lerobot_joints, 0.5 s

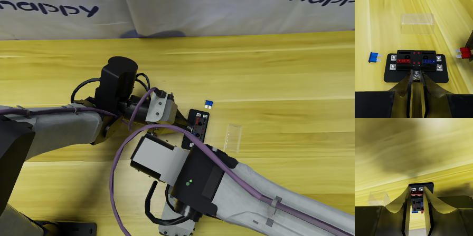R joints 65 106 74 -56 -3 -100, 167 -3 45, -3 6 -100, 25 97 5, 18. L joints -27 114 44 29 70 39, 257 10 23, -20 -95 -23, -98 20 1, 10. Camera 138 16 605, 23 3 -97, 3 -100 -2
{"right_j1.pos": 65.5, "right_j2.pos": 105.8, "right_j3.pos": 74.0, "right_j4.pos": -55.8, "right_j5.pos": -2.9, "right_j6.pos": -99.7, "right_grip.pos": 21, "left_j1.pos": -26.6, "left_j2.pos": 114.3, "left_j3.pos": 44.0, "left_j4.pos": 29.1, "left_j5.pos": 70.2, "left_j6.pos": 39.0, "left_grip.pos": 11}

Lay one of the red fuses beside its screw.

{"right_j1.pos": 65.4, "right_j2.pos": 105.9, "right_j3.pos": 75.8, "right_j4.pos": -60.5, "right_j5.pos": -2.2, "right_j6.pos": -101.7, "right_grip.pos": 0, "left_j1.pos": -26.4, "left_j2.pos": 114.8, "left_j3.pos": 43.6, "left_j4.pos": 27.1, "left_j5.pos": 68.1, "left_j6.pos": 39.4, "left_grip.pos": 0}
